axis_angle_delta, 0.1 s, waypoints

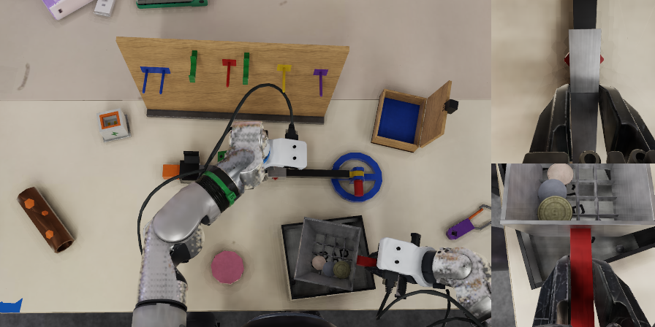R 167 -181 65, 14 64 -75, 98 -20 1, 15. L 340 1 31, -1 -17 -99, -100 2 1, 20. Camera 72 33 959, 29 0 -96, 0 -100 0

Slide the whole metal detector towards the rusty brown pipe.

right position: 0.0 0.0 0.0; rotation: -0.73 0.30 0.62 0.6; gripper: 0.0
left position: -0.5 5.9 0.6; rotation: -0.54 -0.36 -0.76 1.0; gripper: 0.0
